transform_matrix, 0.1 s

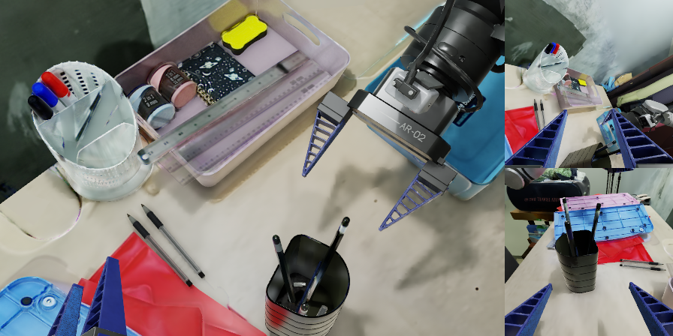R 277 -178 139, 9 93 -35, 100 -9 0, 103. L 397 68 263, 54 -82 -18, -45 -47 76, 61. Camera 211 104 724, 26 -38 -89, -83 -56 0
right matrix: 0.032 0.996 0.087 0.277 0.347 -0.092 0.933 -0.178 0.937 0.000 -0.349 0.139; gripper: 0.103
left matrix: 0.711 -0.448 0.542 0.397 0.331 -0.466 -0.820 0.068 0.621 0.763 -0.183 0.263; gripper: 0.061

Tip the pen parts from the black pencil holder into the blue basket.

right matrix: 0.001 1.000 0.005 0.273 0.357 -0.005 0.934 -0.169 0.934 0.001 -0.357 0.132
left matrix: 0.712 -0.450 0.540 0.398 0.330 -0.464 -0.822 0.067 0.620 0.763 -0.182 0.263; gripper: 0.060
